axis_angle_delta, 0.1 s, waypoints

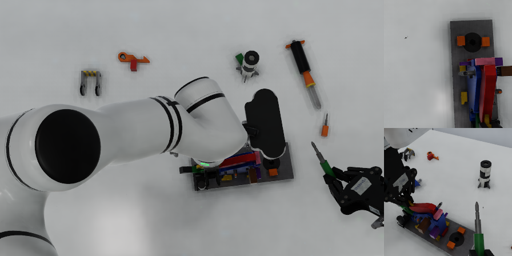R 266 -180 137, 49 49 -72, 60 -79 -13, 11. L 308 20 77, 0 -3 -100, -100 -6 0, 6. Camera 168 60 929, 24 -1 -97, -6 -100 0

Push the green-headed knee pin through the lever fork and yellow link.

right position: -3.5 10.7 -2.2; rotation: 0.54 0.76 -0.37 27.4; gripper: 0.0
left position: -0.1 0.3 -0.2; rotation: -1.00 -0.05 0.06 9.2; gripper: 0.0
